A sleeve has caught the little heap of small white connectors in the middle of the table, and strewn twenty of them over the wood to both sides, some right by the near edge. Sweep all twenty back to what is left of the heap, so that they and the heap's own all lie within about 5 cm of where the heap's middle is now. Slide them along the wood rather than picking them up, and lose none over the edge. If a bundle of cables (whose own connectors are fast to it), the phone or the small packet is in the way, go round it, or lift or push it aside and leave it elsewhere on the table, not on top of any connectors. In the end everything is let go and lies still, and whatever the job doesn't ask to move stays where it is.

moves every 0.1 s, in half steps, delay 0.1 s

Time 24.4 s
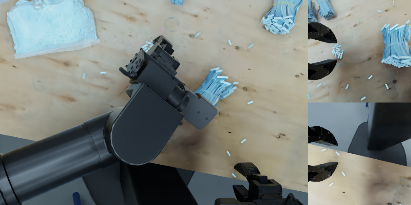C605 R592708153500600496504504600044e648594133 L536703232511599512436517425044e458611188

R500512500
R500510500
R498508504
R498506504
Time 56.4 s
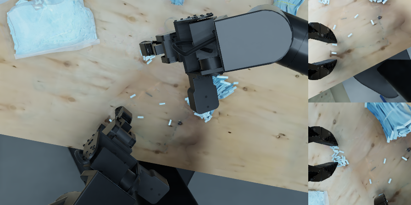C605 R540709237484599496404484476044e617604216 L515709193508599508433511427044e443601163

R497488494 L500504500
R502482498
R506484499
R504484502
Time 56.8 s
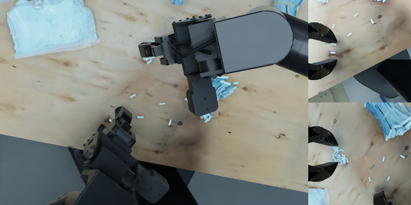C605 R540707236484599496404484476044e618604216 L515710193508599508433511427044e443602163

R504484502 L500500502
R504484502 L500502502
R504484502
R500490500
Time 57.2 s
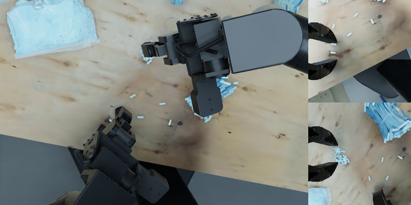C605 R541704236484599496404484476044e620603216 L515710193508599508433511427044e443602163

R498494500
L500504500
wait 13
R514498501 L500500500
R528494501500500498500 L500496500
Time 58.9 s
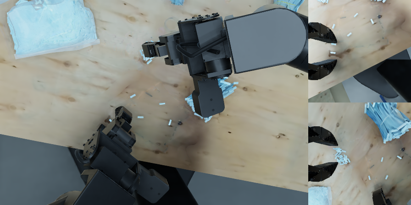C605 R541703237484599496404484475044e621603216 L515710193508599508433511427044e443602163

R549488506502500496500 L502498502
R559484507 L505498506
R567482506502500496500 L509498511
R565482506 L514498517500498500500
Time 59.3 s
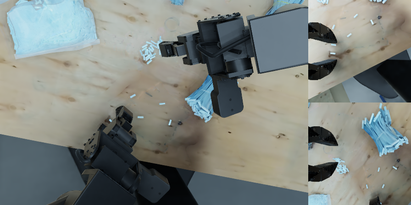C605 R551701237487599497404486475044e629601215 L515710194508599508433511427044e444602163

R561482506 L525500528500494500500
R565482508500502498500 L534500537500492502500
R565482506 L538500547500484500500
R563482508502500498500 L537500549502478500500
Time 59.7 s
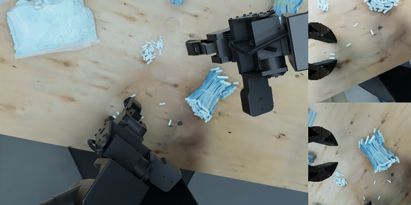C605 R565697238488599496404488476044e640597214 L521710199508599508436511424044e449606164

R565482506502500498500 L533500549502474500500
R563480506502502498500 L533500549500472500500
R565482506 L527498554502474500500
R563482506502500498500 L525498558504478498500
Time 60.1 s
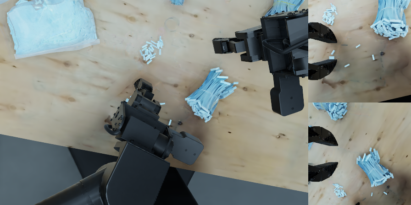C605 R578694239490599497403490476044e649592211 L528710209506599510451512414044e458612165

R563482508 L521498556506484497500
R559482507502500496500 L519498556508488497500
R555486507 L519498556506496499500
R547486506 L519498556502502500500
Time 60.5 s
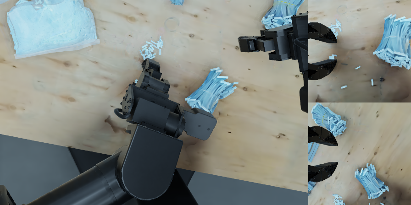C605 R590691239492600498403492476044e656587208 L532709219507599514460516410044e465615167

R541488506502502498500 L519498552500504500500
R537490507 L514498545500504500500
R530492503502500496500 L513500533
R526492504 L508500525500502500500
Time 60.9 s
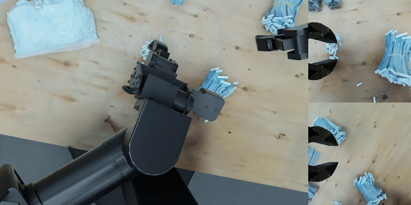C605 R599688240494600498403494477044e661583206 L536709230508599515458516411044e469617174

R520494504 L505492510
R520496504500502498500 L498486500
R516496504e503502492 L497476492
R510498503502500498500e503504492 L495472488
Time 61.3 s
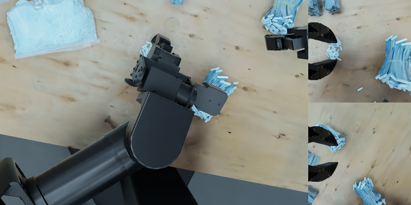C605 R603687240495600499403495477044e662581205 L537708232508599514457517411044e469617176

R510502499 L497474486
R506502495 L497482490
R508500497500502498500 L497492494
R510498499 L500498496
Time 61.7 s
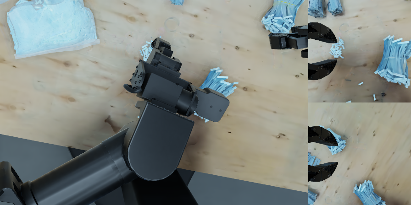C605 R605687241497600500403497477044e663581204 L536703230508599515457517411044e467617174

R512498501500500498500
R512498501502500496500
R512498501
R512498501
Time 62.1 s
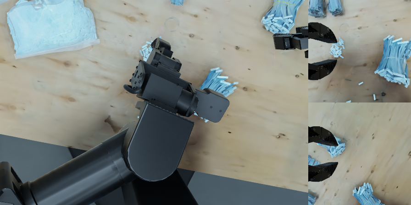C605 R608686241499600500403499477044e664581203 L536703230508599515457517411044e467617174

R508500501
hold
hold
hold
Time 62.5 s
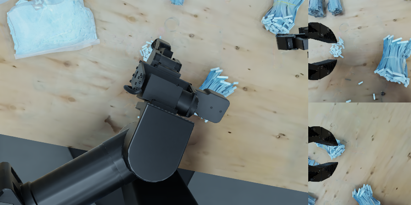C605 R609686241499600500403499477044e664580203 L536703230508599514457516411044e467617174

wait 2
L497500486
L493500470500496502500
L493504448498494502500
L494504434498494500500
L491504428498496498500
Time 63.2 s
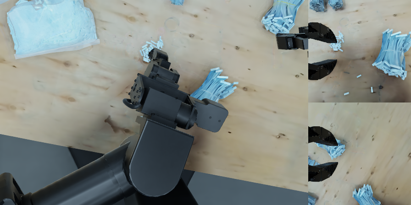C605 R609686241499600500403499477044e664580203 L535703225506599515460516410044e466616171

L492504430496496500500
L492504438496494500500
L495502444
L494502454498496500500
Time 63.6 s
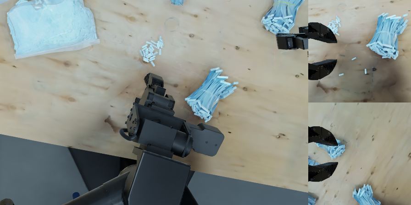C605 R609686241499600500403499477044e664580203 L533704211506599513463514408044e464615163

L494502460498494500500
L497502468500494500500
L497502470498494500500
L500504476
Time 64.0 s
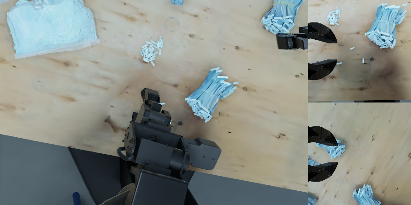C605 R609686241499600500403499477044e664580203 L531704202505599512467513407044e464613157

L500504482500494500500
L501506484500494500500
L499508484498494500500
L499508488
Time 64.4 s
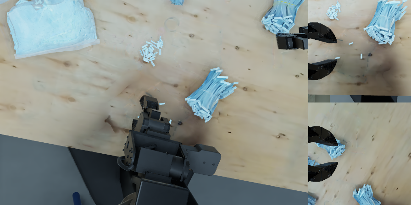C605 R609686241499600500403499477044e664580203 L531705198504599511470512405044e464613154

L499510492498494500500
L499512492
L497512494
L497512494
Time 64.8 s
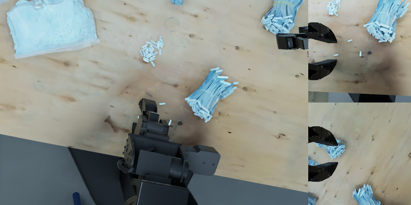C605 R609686241499600500403499477044e664580203 L531707196504599510473511404044e466613153

L500514496
L500512498
L500510500
L500508502
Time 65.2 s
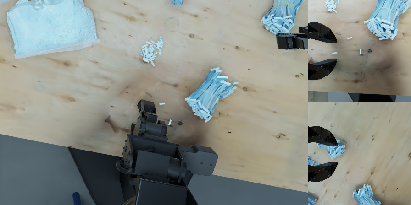C605 R609686241499600500403499477044e664580203 L530709196504599510474511404044e466613152

L502506502
L502504502
L502504502
L500504502
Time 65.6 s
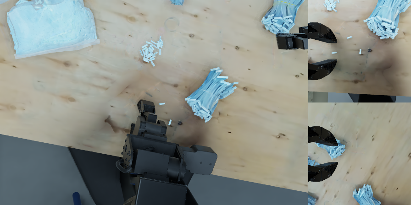C605 R609686241499600500403499477044e664580203 L530710195503599510474511404044e466613152

L500504504
L500504504
L500504502
L500504502
L500504502
L500504504
L500504504
L500504502
L500504502
L500504502
L500504502
L500504504
L500504504
L500504502
L500500502
L500496502
L503496506
L503500508
L505500516
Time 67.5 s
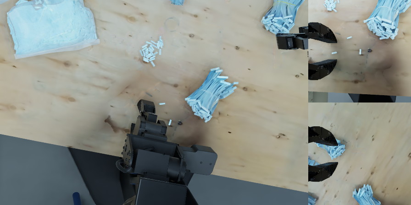C605 R609686241499600500403499477044e664580203 L530709196504599510474511404044e466613152

L506500522500498500500
L509502537502494500500
L511502549500490500500
L509500557500488500500
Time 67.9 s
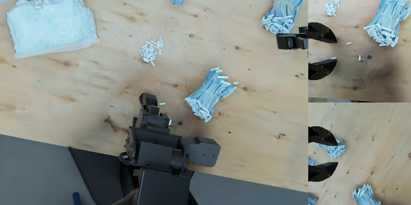C605 R609686241499600500403499477044e664580203 L532710200503599510476511404044e469614155

L508500564502488500500
L508500562504490500500
L508500564508490499500
L506500562508492499500
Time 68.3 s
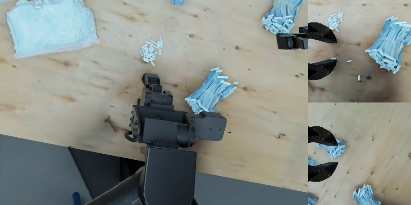C605 R609686241499600500403499477044e664580203 L534709210503599511482512402044e473617159

L506500560508494499500
L506498562506494499500
L508500560
L505500556
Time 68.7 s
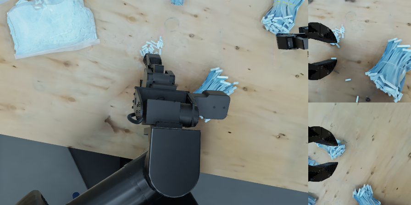C605 R609686241499600500403499477044e664580203 L535709223503599516488516402044e477619164

L504500548500498502500
L503500536
L505500528e501502530
L501494512e492500523
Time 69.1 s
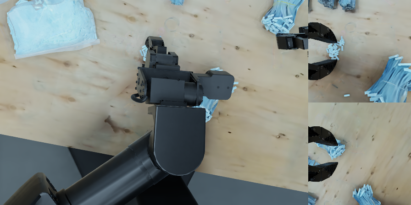C605 R609686241499600500403499477044e664580203 L536709231502599516489516402044e480620169

L499486506
L499472492
L499460486
L501474490
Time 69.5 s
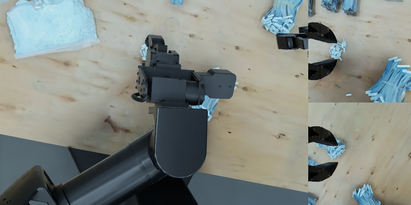C605 R609686241499600500403499477044e664580203 L536705231501599516489516402044e478619172

L504492496
hold
hold
L502498496498516498500
L503496492496532500500
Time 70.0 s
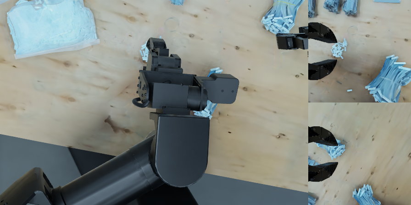C605 R609686241499600500403499477044e664580203 L536703230503599516487516402044e476619171

L503490486498538502500
L510486479498538500500
L513484471496538500500
L513482471498538500500
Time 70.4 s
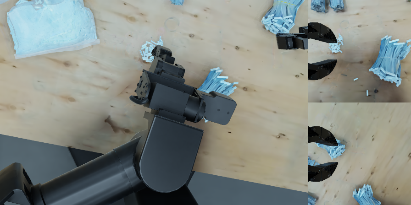C605 R609686241499600500403499477044e664580203 L537701225505599512462513409044e468617174

L513482469498540500500
L511482467498540502500
L511482471498538502500
L513482469498538502500
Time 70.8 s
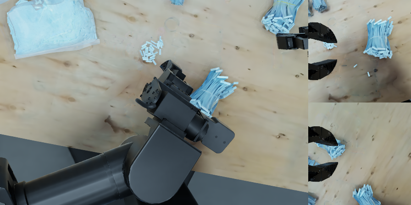C605 R609686241499600500403499477044e664580203 L539698219507599508440511421044e463615177

L513484469498538502500
L513486469498540502500
L513490469498540504500
L513494467498538504500
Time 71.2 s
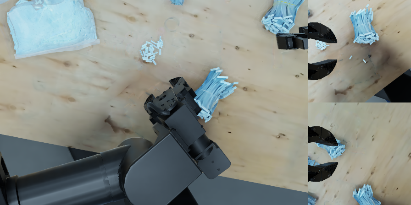C605 R609686241499600500403499477044e664580203 L542695211507600504418508443044e459613182

L513496465498538502500
L513498465498538502500
L511502467500538504500
L513502469500540504500
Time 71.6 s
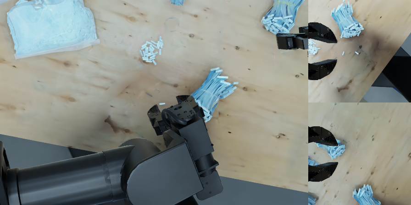C605 R609686241499600500403499477044e664580203 L545694203505600501406505467044e459612186

L511506471498540504500
L510510475500538504500
L506516481500538504500
L507520485500538504500
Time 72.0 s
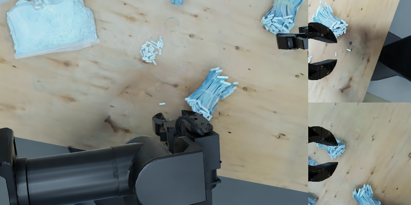C605 R609686241499600500403499477044e664580203 L547695197503600500400503492044e461612190

L505520493500538504500
L505518491500538504500
L504518496502538504500
L503516494502540504500
